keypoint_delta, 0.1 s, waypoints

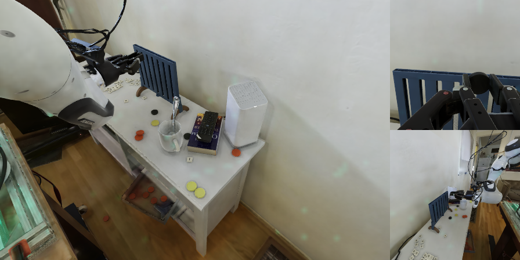R -214 321 705, 59 0 81, 80 -2 -59, 30. Camera 593, -2 70 71, 100 3 0

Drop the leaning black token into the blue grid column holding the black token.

R519487510547509466496511497
